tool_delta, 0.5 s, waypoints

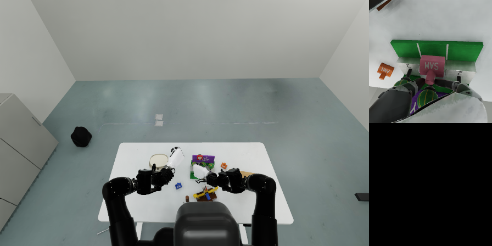R 87 1093 574, 24 85 48, -97 17 18, 13, tips -25 138 199, -32 170 213, -39 127 163, -60 130 156, -81 134 150. L -89 962 616, -21 77 61, 84 -17 51, 23, tips 29 116 189, 30 175 200, 37 127 148, 58 132 141, 79 136 135. Camera 1126, -2 73 68, 100 3 0

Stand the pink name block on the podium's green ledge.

R501500505500500500487t500500500i500500500 L500500500500500500505t500501500
